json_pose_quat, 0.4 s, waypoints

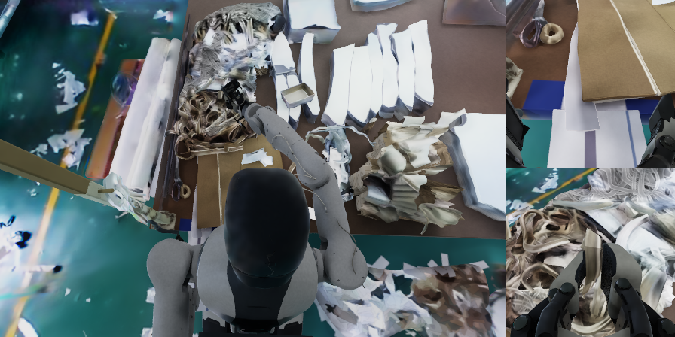R 694 153 224, 68 67 -30, 70 -71 0, 15. L 99 264 71, 99 0 -17, 0 -100 1, 121. Camera 22 9 1166, 33 2 -94, 3 -100 -1
{"right": {"position": [0.694, 0.153, 0.224], "rotation": [0.226, -0.747, -0.306, -0.545], "gripper": 0.015}, "left": {"position": [0.099, 0.264, 0.071], "rotation": [0.001, 0.765, 0.003, 0.645], "gripper": 0.121}}

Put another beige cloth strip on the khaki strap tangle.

{"right": {"position": [0.690, 0.153, 0.187], "rotation": [0.225, -0.748, -0.307, -0.544], "gripper": 0.000}}
